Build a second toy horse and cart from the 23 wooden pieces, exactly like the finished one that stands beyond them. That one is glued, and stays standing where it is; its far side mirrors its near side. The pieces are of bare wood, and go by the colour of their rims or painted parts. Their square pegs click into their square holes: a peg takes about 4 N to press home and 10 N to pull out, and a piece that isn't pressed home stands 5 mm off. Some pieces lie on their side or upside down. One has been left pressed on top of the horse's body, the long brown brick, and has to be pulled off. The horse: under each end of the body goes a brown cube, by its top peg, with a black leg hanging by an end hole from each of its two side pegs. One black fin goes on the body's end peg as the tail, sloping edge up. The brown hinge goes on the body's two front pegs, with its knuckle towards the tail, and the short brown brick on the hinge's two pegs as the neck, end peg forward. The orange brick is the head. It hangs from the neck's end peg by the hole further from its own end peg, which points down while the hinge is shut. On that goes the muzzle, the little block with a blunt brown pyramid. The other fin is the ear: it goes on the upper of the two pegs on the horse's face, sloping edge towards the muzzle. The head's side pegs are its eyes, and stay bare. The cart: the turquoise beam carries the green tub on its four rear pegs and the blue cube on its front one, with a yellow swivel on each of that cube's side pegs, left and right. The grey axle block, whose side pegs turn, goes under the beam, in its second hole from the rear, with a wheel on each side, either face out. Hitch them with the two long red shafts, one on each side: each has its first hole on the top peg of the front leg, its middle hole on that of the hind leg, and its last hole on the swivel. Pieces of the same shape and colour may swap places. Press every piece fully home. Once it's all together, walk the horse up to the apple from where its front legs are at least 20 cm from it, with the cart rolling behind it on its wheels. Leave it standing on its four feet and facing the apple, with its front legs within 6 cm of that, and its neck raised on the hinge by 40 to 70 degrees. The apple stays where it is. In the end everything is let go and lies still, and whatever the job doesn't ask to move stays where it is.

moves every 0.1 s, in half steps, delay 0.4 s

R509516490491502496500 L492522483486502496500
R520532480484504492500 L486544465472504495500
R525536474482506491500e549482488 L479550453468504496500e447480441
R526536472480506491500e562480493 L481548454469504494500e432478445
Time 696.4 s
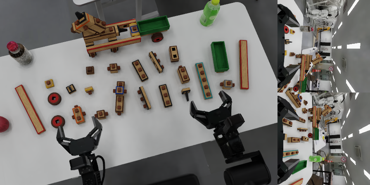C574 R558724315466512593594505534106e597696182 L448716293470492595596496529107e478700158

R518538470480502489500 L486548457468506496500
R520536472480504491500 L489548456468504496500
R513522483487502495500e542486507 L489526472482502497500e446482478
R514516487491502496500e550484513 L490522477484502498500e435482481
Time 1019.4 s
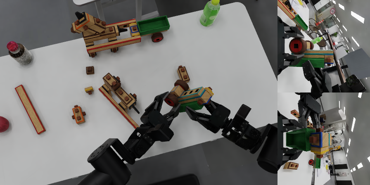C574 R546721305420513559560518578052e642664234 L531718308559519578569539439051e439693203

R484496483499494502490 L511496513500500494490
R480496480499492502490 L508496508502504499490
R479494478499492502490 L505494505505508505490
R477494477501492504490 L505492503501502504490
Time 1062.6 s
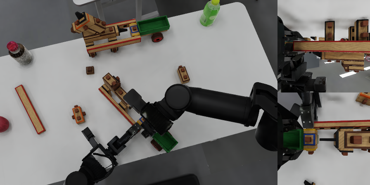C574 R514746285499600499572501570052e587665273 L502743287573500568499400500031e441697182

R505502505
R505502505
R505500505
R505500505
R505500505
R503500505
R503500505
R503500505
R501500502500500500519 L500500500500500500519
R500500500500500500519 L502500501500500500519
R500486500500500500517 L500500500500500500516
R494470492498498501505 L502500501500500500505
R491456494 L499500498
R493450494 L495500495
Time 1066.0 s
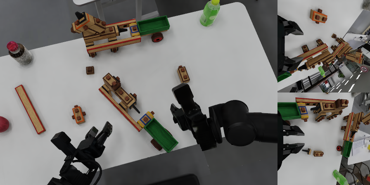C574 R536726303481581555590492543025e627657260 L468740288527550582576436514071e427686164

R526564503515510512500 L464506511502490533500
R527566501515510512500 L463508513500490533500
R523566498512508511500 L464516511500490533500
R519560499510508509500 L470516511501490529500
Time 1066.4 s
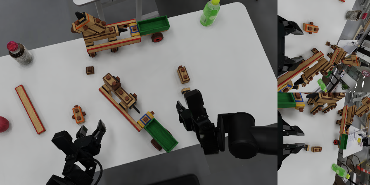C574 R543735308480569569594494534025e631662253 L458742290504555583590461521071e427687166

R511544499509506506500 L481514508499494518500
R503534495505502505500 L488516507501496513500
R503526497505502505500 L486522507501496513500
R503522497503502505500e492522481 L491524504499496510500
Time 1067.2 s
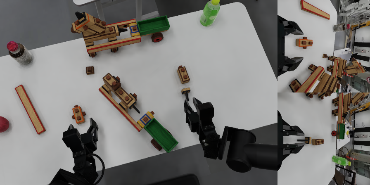C574 R551750312481554582597497524025e629672246 L447749292478553582595492531071e431691170

R497512497 L497510505501498504500
R497512495501502504500 L495508503501498504500
R493506494 L497504503
R491504494 L501500504
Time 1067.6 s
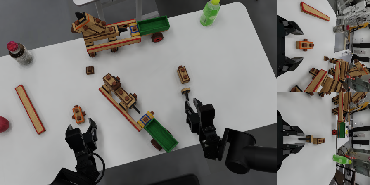C574 R553753313482551584597498522025e628675244 L445752292473552581595498533071e433692171

R491502494 L503496505
R491502496 L503496503
R491502494 L501496502
R491500494 L501496502
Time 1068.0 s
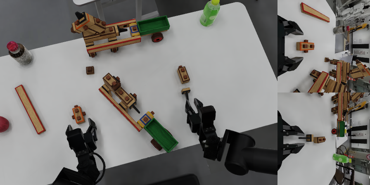C574 R553754313482550585598499521025e627676243 L444754292471551581594500534071e434693172

R493500496
R494500498
hold
hold
hold
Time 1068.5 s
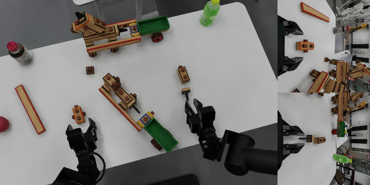C574 R553754312482550585598500521025e627677243 L444753293471551581594500534071e434693172

R497508512 L494510517
R494514523 L489518528
R495512528 L488518530
R496508524 L490516524
R497508520 L493514521
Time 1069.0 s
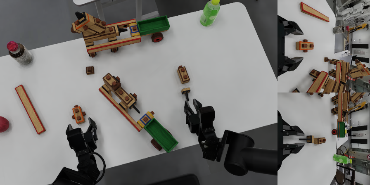C574 R552755312481550584598500522025e626677243 L444753293471551581594500533071e434693173

R500508516 L494512515
R500506515 L495508513
R499504512 L496508509
R499502512 L496508509
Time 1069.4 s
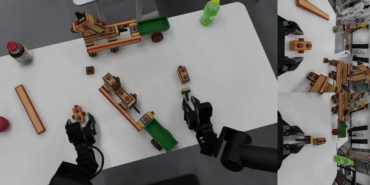C574 R551757316481550584598501522025e624679244 L442757299471551581594500534071e436695177

R499504512 L495510511
R499504512 L495508511
R500502508500500500476 L497504505500500500460
R500500506500500500476 L499502502500500500460
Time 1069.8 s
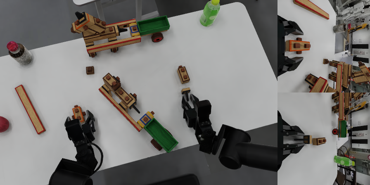C574 R551758319481550584598501522025e622679245 L441758301471551581594500534071e437695180

R501500504501500498486 L500502500500500500460
L500502500500500500460
L501502498500500500460
R501500502500500500495 L501502498500500500460
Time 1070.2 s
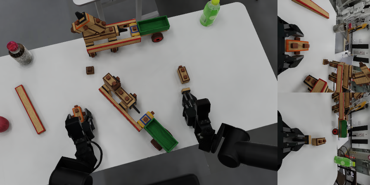C574 R550759320481550584598501522005e621680245 L440759303471550581594500534054e438696181

hold
hold
hold
hold
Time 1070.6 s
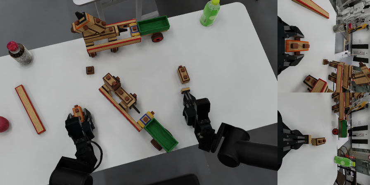C574 R550759320481550584598501522006e622679246 L440759303471550581594500534054e438696181

R502474501 L501500498
R502450501 L500498500
R485428494495496503495 L500474500
R469422486488492507495 L498448499
R448412476482488512495 L503428503510502511490
R438410467478486515495 L512424503517506521490
R440418470479486515495 L523446500517506521490
R448432478484488512495 L519462499516504519490
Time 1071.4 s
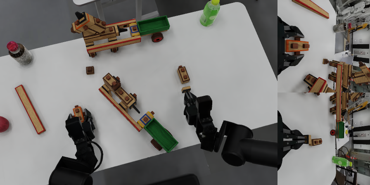C574 R547748318478555581597504524006e627673247 L441755303471551581594500534054e436695180

R452442479485488511495e505486505 L519470499514504518490
R466460487492492506495e504494501 L512480501509504513490
R467466485492494506495 L512478501510504511490
R453468473484492506495 L514470502512502516490
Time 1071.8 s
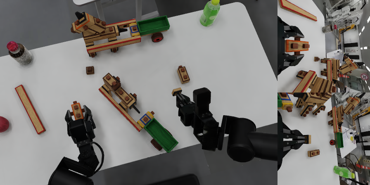C574 R537735312467564570594516530006e631666250 L443743303467537587594509532054e434694178

R440450476485490511495 L516468502514504518490
R460464488494492509495 L512478503510504511490
R458470485494494507495 L508478502509502513490
R446470476488492507495 L510468503514502518490
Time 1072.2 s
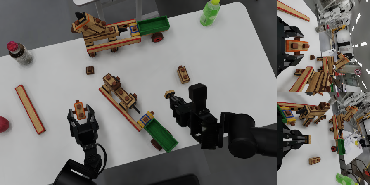C574 R528727307459569559591524534006e631664252 L446737303466525591594518530054e435694178

R432460474487490509495 L515466504516504519490
R458472487493494504495 L510478503509502513490
R456474485493494504495 L510478503509502513490
R444474477490494508495e468520512 L512468503514504516490
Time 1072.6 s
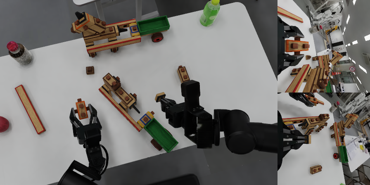C574 R520722303453571553588531536006e628664255 L449733303466515593592525529054e435694178

R432468476489492510495e459524514 L514466504516504519490
R457482483492496506495 L507478504509502513490e508504502
R456482485493496504495 L509476504510502511490
R446480478488494505495 L512470501514502516490
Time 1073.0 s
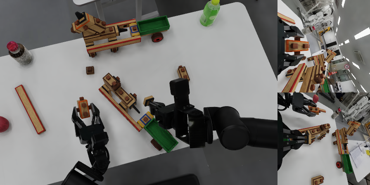C574 R508715299447573544584538538006e622666259 L452727303468501595590533530054e435694179

R432472474490492508495 L514468502516502519490
R456482486495494505495 L510478503510502511490
R455482484493494504495 L509474504509502513490
R445478482490494506495 L512466503514504518490
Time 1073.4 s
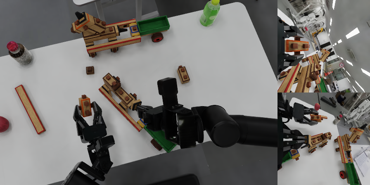C574 R498712294443574536581545538006e615669261 L455721304471490595586541531054e436695179

R434472477490494508495 L514464504516504519490
R458484485493496504495e464514503 L506478502509502513490
R464486489495496505495e468514502 L508476502511502513490
R462490488493496504495 L510470503514502516490
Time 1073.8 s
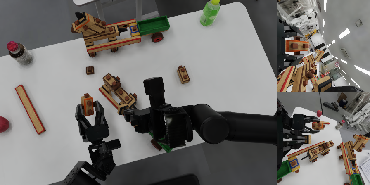C574 R488708290438574528577550539006e608670264 L458716304475479594582547532054e436695181

R462490486493496504495 L511472505513504514490
R469490492495498503495 L509476504510502511490
R481492495 L503484503506500508490
R485498502 L499490502
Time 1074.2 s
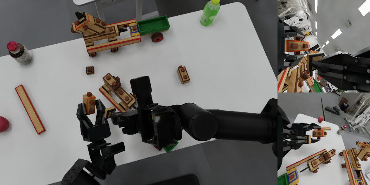C574 R480705287436573523575554538006e601672266 L460712304479470593578552535054e435694182

R486504507 L499492502503500503490
R486504507499498502495 L499492502
R486504505 L499492502501500502490
R488504507 L499492502503500503490
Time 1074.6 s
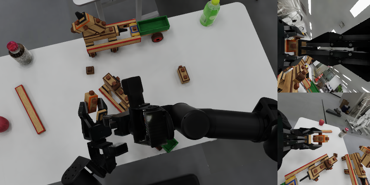C574 R475704286434573520574556538006e596673267 L462708304483463591575555536054e435694184

R489504503 L499492502
R493502504 L498494501
R495502503 L499494502
R496502501 L499494502
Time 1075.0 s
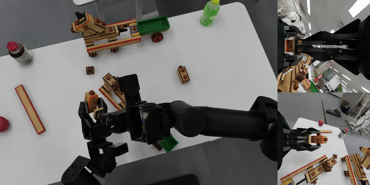C574 R472704287433572519573557538006e594673267 L462708304484462591574556537054e435694184

L498496501
L498496501
hold
hold
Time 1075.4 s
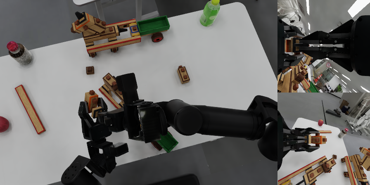C574 R471705288433572519573557538006e592673268 L462707304484461591574556537054e435694184

hold
L499498498
L497498497
L500500494
L504500493
L503500495
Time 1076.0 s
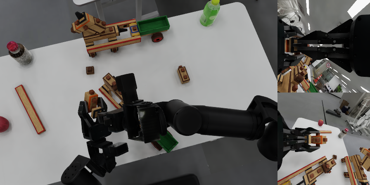C574 R471705288433572519573557538006e592673268 L462707304484461591574556537054e435694184

hold
hold
hold
hold
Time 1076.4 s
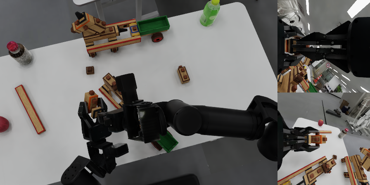C574 R471705288433572519573557538006e592673268 L462706303484461590574556538054e434694184

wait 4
L498500499501500502490
L501498498
L502498499
L505498497
L503498497
L503500497
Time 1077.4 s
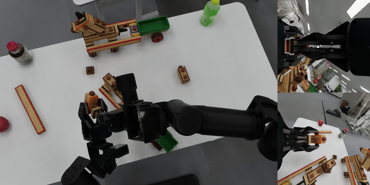C574 R471705288433572519573557538006e592673268 L462706303484460590573557538054e434694184

L505498495
L510496492
L513492491
L513492489
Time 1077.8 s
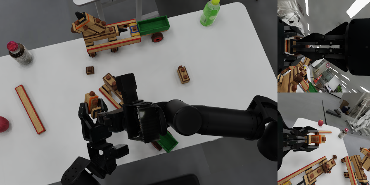C574 R471705288433572519573557538006e592673268 L463706303484460590573557538054e434694183

L514490487
L513492489499502498490
L512494493497504497490
R502500507 L512492495503504497490
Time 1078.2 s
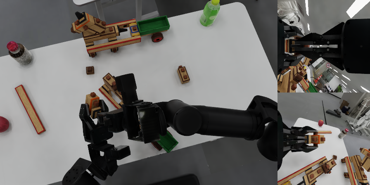C574 R470705288433572519572557538006e592673268 L464705301484461590573557538054e434693182

R502500507 L512490495512502495490
R502500509 L511492497508500500490
R502502509 L513494499501498504490
R502500509 L508496502
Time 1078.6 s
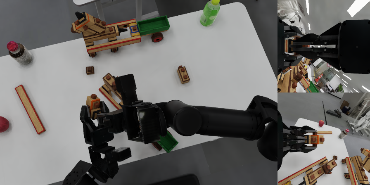C574 R470705287433572518572557538005e592673268 L464705300484462591573557537054e433693181

R502500509 L505500505
R502500509 L502502509501504498490
R502500507 L499504510
L496504509
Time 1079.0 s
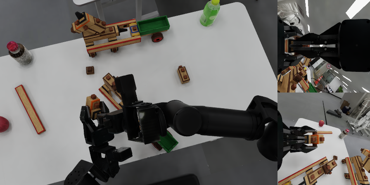C574 R470705287433572518572557539005e592673268 L464705300482460590572557540054e434694181

L497504505
L495504503
L495504503
L495504503
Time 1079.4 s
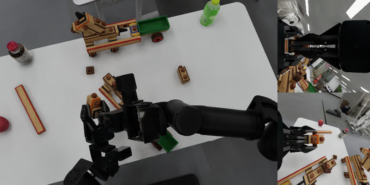C574 R471705288433572519573557538005e592673268 L465705301484460590573556538054e435694182

L495504503
L495504503
L494504500
L494504500
L494504500
L494502500
L494502500
L496504501
L496504501
R499500498498500499519 L498502501
R500500500500500500519 L500500500
R516482496502500501515
R534464490 L504494499
R552480507503502497527 L504496499
R564504523506504493526 L504496499
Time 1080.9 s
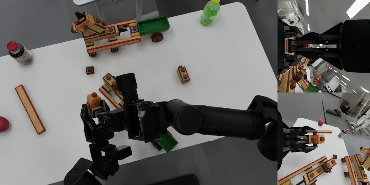C574 R471705288434572519573557538014e593672268 L464705302483460590573557539054e435694183

R547512518506504493517 L504498499
R540522521506504493500
R546534529508506492500
R557544535509508490500
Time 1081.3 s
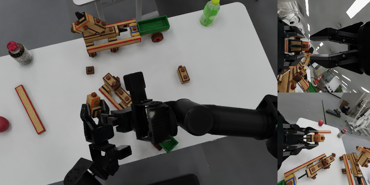C574 R478701288434572521574556539039e598671268 L464705302483460590573557539054e435694183

R537530518504504493500
R536530520504502493500
R546536531508504492500
R556546537509508488500e528506480
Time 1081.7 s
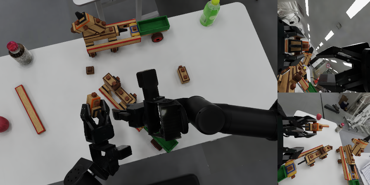C574 R488705294439574528578549539049e606669266 L464705302483460590573557539054e435694183

R538534520504504493500e517510484
R538532522504504493500
R547538533508506492500
R557544535509508490500
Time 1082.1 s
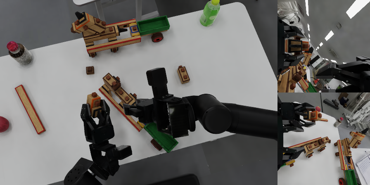C574 R496711300444575534581543540049e611668264 L465705302483460590573557539054e435694183

R538534520504506493500
R538532522504504493500
R546538531506506491500
R559546536507508487500
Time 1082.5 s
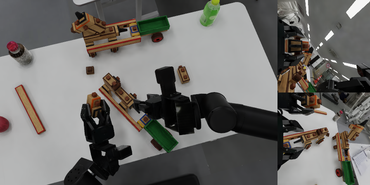C574 R504717305449576540584536540049e615669262 L465705302483460590573557539054e435694183

R538532520504504493500
R540532523506504493500 L509498504494502490490
R548538531508506492500 L516498510490502481490
R559548534507508489500 L519496513489502479490
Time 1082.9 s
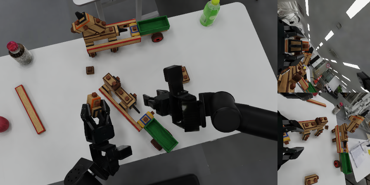C574 R513723311454577545587530538049e618668260 L465705302483460590573557539054e435694183

R538532520504504493500 L510498509491500487490
R538532520506504493500 L510496509491500487490
R546536531508506492500e506512485 L513498512488500482490
R559548534507508489500e508512484 L517494513489500479490
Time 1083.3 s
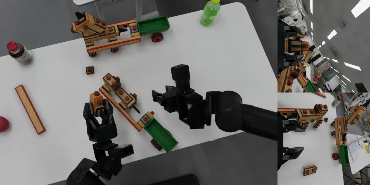C574 R523730318460576552590522537049e621668258 L468705303481467593579551534054e436695182

R538532520504506493500 L510496509493500486490
R540532521506506493500 L510496509493500488490
R548538529508506492500 L513500512488502482490
R560548532507506489500 L519494513487502478490
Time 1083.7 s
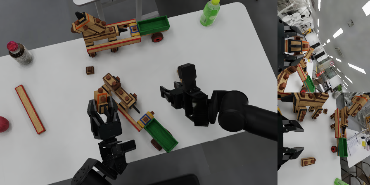C574 R531736324466575557592515535049e623668256 L471705305478477595585543530054e439696182

R538532520504504493500 L508496508493500488490
R540530521504506493500 L510494509493500486490
R548536529508506492500 L515500512487500480490
R554544531509506490500 L519494513487502478490
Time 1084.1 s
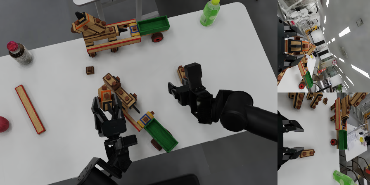C574 R538741329471573562594509533049e624669255 L474705307477486596589536526054e441697182

R532530512504504493500 L523494516486502476490
R510514501 L526494519481500470490
R501506498 L530488520482502466490
R501504498 L527486522484502467490
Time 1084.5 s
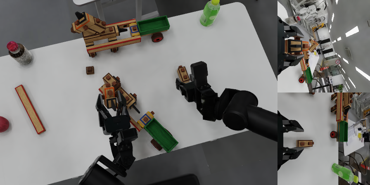C574 R549748336478571567595501530049e624670254 L478704309477498597594525523054e445699183

R501506498 L527490524481500468490
R501506498 L529488524481500468490
R502504499 L525484523481500468490
L525486523481502468490
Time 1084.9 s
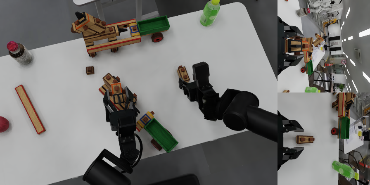C574 R550749336479571568596500529049e623671254 L484705312480518596598505519054e452701186

L525486525484502467490e513494547
L525488525481500468490e503492550
L522490526481500470490
L526488525483500469490
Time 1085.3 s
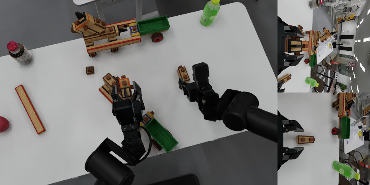C574 R550750336479571568596500529049e623671254 L491704316487535593598487518054e459702191

L525492523481500468490e511488546
L525494523479502468490e498484549
L522490526481502470490
L526490525481500468490
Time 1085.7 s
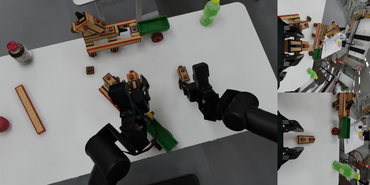C574 R550750335479571568596500529049e623671254 L499703320500551586591464521054e464701201

L514492516490500481490e489488528
L511496513491500485490e473486526
L513500514488502484490
L519496515488502482490
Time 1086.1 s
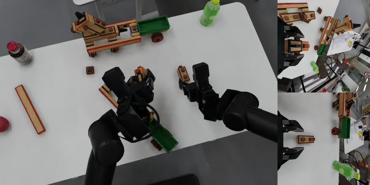C574 R550750336480571568596500529049e623671254 L505702324515561577581447526054e466698209

L508494510494500490490
L504496507494500490490e468486519
L508498508493500488490e460484520
L505500512494500492490
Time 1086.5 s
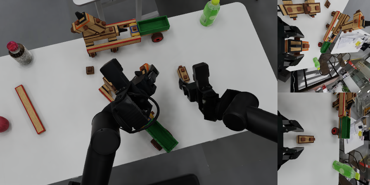C574 R550750336480571568596500529049e623671254 L509702326524565572574440530054e464696214

L512498509492502490490
L512496509491502487490e480484520
L504494509496500493490e466484518
L497498505
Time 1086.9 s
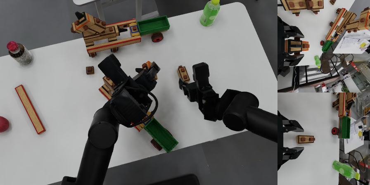C574 R550750336480571568596500529049e623671254 L510701327528566570569436533054e462694217

hold
hold
L498498501
L498498501
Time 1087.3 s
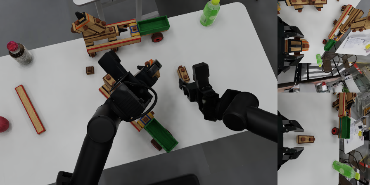C574 R550750336480571568596500529049e623671254 L512701328533567567565433535054e459692220

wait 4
R495514513
R492526525
R487524526
R488516522
R491514518
R492510514
